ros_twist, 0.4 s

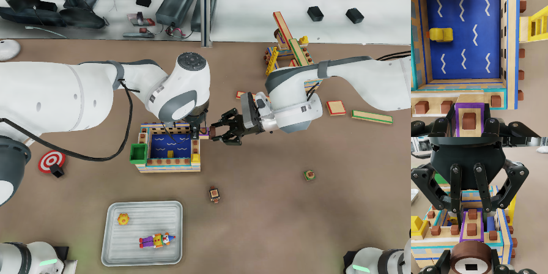R 439 -32 104, -3 89 -46, 100 3 0, 51. L 436 36 103, -1 0 -100, 100 2 -1, 32. Camera 11 -1 904, 45 0 -89, 2 -100 1

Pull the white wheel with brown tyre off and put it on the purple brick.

right_twist: {linear: {x: -0.009, y: 0.046, z: 0.014}, angular: {x: 0.07, y: 0.01, z: 0.04}}
right_gripper: {position: 0.011}
left_twist: {linear: {x: 0.003, y: -0.041, z: 0.006}, angular: {x: -0.10, y: -0.04, z: -0.01}}
left_gripper: {position: 0.000}
